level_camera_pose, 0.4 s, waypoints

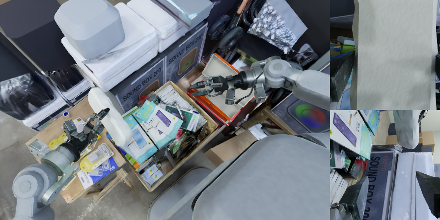R 106 653 357, -96 27 -8, -27 -96 -3, 59. L -211 662 258, 40 45 80, 35 -88 31, 82. Camera 1051, 0 92 39, 100 0 0
R527663339404527492473404497059 L447666314540545580535412531082

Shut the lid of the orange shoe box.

R555671345412541523460409512021 L426670318518574564562440551041
